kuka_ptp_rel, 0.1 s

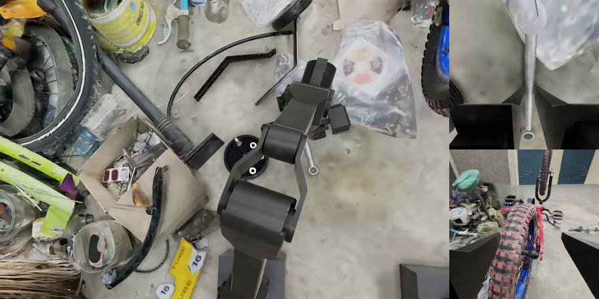R joints 0 67 89 -34 -1 1, 360 -187 548, 98 2 -21, 1 -100 -2, 86. L joints -17 127 73 -35 0 -32, 354 80 12, 1 0 -100, 25 -97 0, 9. Camera 179 96 743, 18 24 -95, 4 -97 -23

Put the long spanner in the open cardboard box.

L: PTP_REL {A1 -0.11, A2 -0.75, A3 0.13, A4 -0.90, A5 -0.14, A6 -0.04}
L: GRIP(0.0)
